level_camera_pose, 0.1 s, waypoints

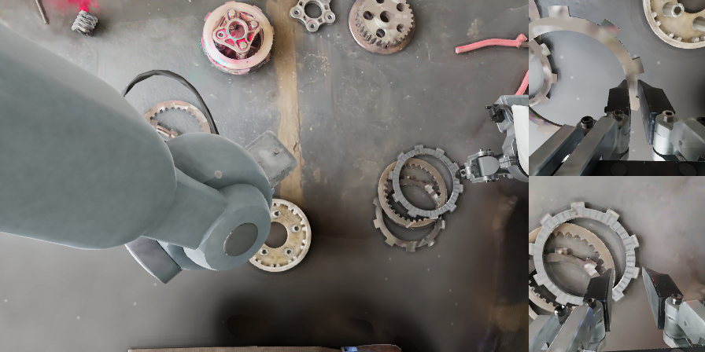R 366 645 94, 0 100 0, 99 0 13, 27. L -13 627 12, -1 100 -5, 64 -3 -77, 9. Camera 699, 10 99 13, 100 -10 0
R591661273500600500599500513027 L497657253499600495564497423009

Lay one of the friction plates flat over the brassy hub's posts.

R592663274500600500599500513025 L509659251500600494573496432000
